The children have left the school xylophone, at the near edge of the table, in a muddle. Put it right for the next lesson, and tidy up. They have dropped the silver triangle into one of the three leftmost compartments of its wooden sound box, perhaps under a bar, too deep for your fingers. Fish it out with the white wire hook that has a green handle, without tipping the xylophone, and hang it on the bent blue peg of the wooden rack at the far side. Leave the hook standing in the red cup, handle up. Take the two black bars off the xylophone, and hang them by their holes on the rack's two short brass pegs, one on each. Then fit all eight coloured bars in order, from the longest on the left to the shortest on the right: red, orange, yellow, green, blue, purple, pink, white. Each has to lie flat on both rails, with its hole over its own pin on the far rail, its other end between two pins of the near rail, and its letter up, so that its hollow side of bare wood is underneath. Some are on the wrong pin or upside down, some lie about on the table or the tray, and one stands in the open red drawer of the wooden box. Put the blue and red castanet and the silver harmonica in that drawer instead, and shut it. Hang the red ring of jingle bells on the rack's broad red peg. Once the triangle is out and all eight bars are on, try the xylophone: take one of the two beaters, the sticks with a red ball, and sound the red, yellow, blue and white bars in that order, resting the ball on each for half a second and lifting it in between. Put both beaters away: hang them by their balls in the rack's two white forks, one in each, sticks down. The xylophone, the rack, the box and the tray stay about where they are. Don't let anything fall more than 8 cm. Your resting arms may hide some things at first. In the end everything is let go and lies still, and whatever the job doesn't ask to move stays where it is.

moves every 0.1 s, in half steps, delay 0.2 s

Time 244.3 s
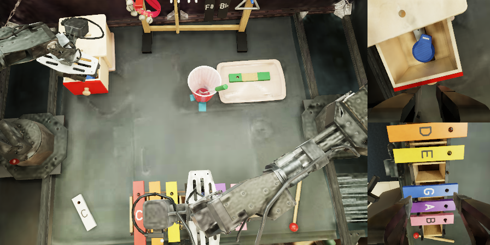C573 R502658248482598497493501600059 L419683338494599508404492525016

L498508462509544511500
L497514466509544511500
L499518472509544511500
L498526478509544513500
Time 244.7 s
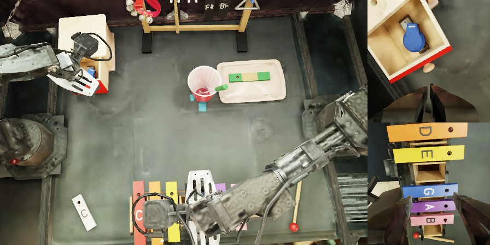C573 R502658248482598497493501600059 L419683331490598516414484549002

L497530486509544513500
L497536492509544511500
L498542496509544511500
L496548500509544513500
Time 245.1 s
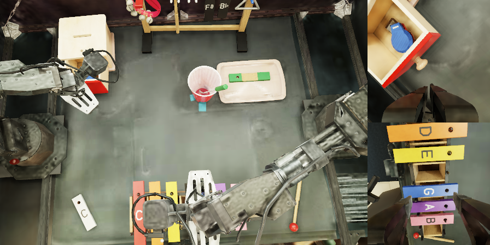C573 R502658248482598497493501600059 L420687327489597524431476568002

L496550500509544513500
L498550502509544513500
L496550500509544513500
L498550500509544513500
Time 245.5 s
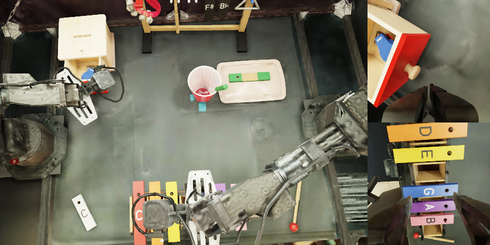C573 R502658248482598497493501600059 L420695327491594531452468582002

L496550500507544513500
L494546499507542513500
L496542500507538511500
L493528515505526509500
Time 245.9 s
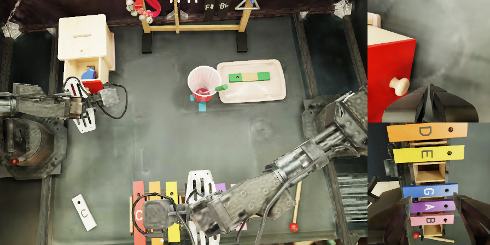C573 R502658248482598497493501600059 L420703328494592538476461589002

L493514531501514506500
L488498543
L488490545
L494484546
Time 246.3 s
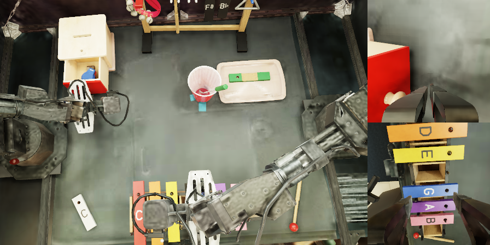C573 R502658248482598497493501600059 L420707331496591541491459591002

L500480548
L499480552
L499484552
L501484552
